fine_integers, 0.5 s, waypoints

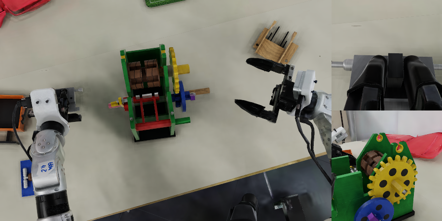R 317 -174 207, 55 83 11, 83 -55 -1, 81. L 448 207 59, 86 -14 -50, -16 -99 0, 10. Camera 149 32 835, 24 -7 -97, -27 -96 0
31654,-17449,20707,-15258,-8029,-16876,8054,44833,20715,5862,26409,-2211,15312,994

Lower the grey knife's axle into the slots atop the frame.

31654,-17444,20714,-15255,-8034,-16867,8122,43489,11337,21673,25247,-630,16720,0
